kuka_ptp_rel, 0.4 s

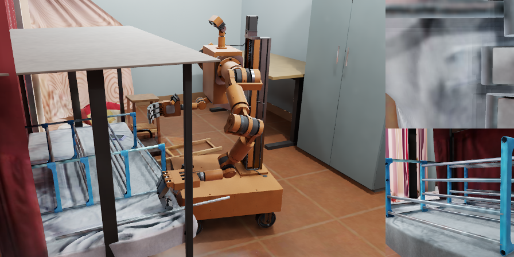R joints 54 -69 -85 -94 19 -27 90, 321 -323 216, -5 99 12, -59 -12 80, 114, tips -130 -31 146, -226 -161 109, -204 -194 105, -175 -219 94. L joints -92 -26 -16 93 84 -74 25, 396 550 32, -8 -23 -97, 63 75 -23, 35, tips -135 61 127, -130 103 125, -105 128 125, -86 156 103. Torso joints 358. Base. Camera 584 2129 964, -17 -92 -34, -98 18 0

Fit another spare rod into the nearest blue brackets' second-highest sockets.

R: GRIP(113.6)
L: PTP_REL {A1 0.39, A2 0.04, A3 0.19, A4 0.20, A5 0.18, A6 -0.53, A7 0.09}
L: GRIP(33.8)
